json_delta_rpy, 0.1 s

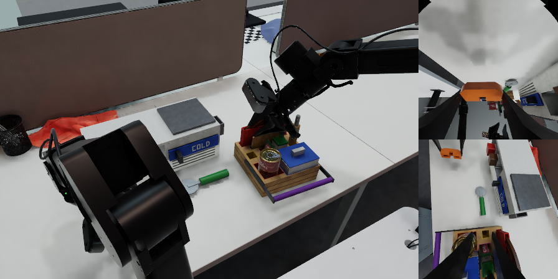R 348 -14 175, 27 59 -76, 96 -16 22, 33. L 284 292 76, -3 -55 -84, 100 -9 2, 69. Camera -113 349 631, 68 -35 -65, -45 -89 0

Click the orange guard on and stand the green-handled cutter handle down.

{"right": {"position": {"x": 4.2, "y": 14.4, "z": -19.2}, "rotation": {"roll": -3.1, "pitch": -0.3, "yaw": 1.2}, "grip": 0.38}, "left": {"position": {"x": 0.4, "y": -0.5, "z": -0.2}, "grip": 0.32}}
